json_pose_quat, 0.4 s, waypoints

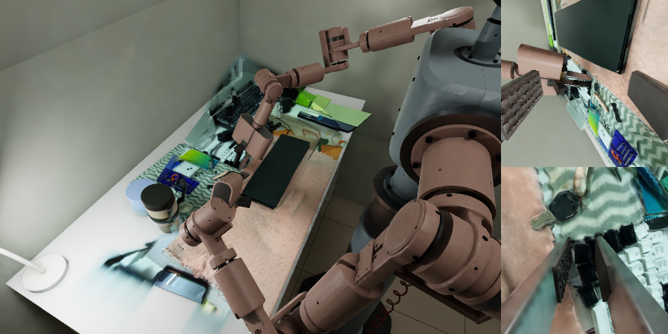R 557 -75 15, 30 24 -92, 91 -36 20, 21. L 447 111 117, 10 -87 -47, 3 48 -88, 82. Camera 137 677 822, 32 -65 -69, -90 -44 0
{"right": {"position": [0.557, -0.075, 0.015], "rotation": [0.012, -0.801, -0.565, -0.197], "gripper": 0.021}, "left": {"position": [0.447, 0.111, 0.117], "rotation": [0.052, -0.015, 0.858, -0.511], "gripper": 0.082}}

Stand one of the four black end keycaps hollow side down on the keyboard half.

{"right": {"position": [0.557, -0.075, 0.012], "rotation": [0.012, -0.800, -0.567, -0.196], "gripper": 0.020}}
